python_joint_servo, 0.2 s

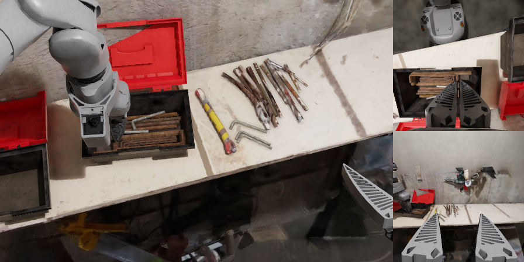R joints -128 3 9 -164 5 -16 7, 342 -259 220, 94 1 -34, 1 -100 1, 119. L joints -34 26 105 -55 37 -58 -45, 583 159 30, 8 -1 -100, 10 100 0, 5. Camera 64 83 874, 51 -9 -86, -18 -98 0
right.servo_j([-2.235, 0.059, 0.158, -2.868, 0.091, -0.280, 0.116])
right.gripper.move(0.119)
left.servo_j([-0.589, 0.458, 1.831, -0.965, 0.645, -1.005, -0.781])
left.gripper.move(0.005)

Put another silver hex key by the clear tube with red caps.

left.gripper.move(0.000)
